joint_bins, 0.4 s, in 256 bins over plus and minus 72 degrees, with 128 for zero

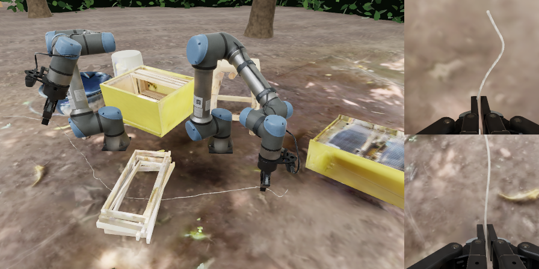R joints -62 -69 -102 -105 60 100, 399 -389 386, 16 -48 -86, -95 -32 1, 6. L joints -57 -95 -116 -60 90 -50, 470 450 116, 0 -1 -100, 99 -14 0, 5. Camera 1219 207 854, -84 -1 -54, -1 100 0

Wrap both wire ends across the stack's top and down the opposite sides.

152 122 141 121 128 128 0 127 131 131 122 128 130 0
